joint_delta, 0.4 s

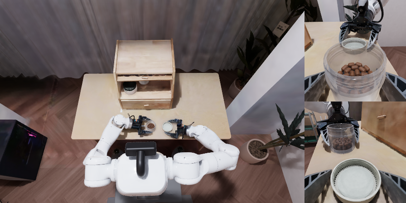R joints -66 -27 19 -78 48 -30 39, 357 -169 12, 30 88 -36, 95 -32 0, 85. L joints 73 -69 -57 -71 -6 -7 -67, 360 -40 21, -5 -92 -39, -100 5 0, 77. Camera -120 -49 1350, 46 -1 -89, -3 -100 -1

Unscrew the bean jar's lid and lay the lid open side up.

R500500500500500500500501 L560565448402466546523459
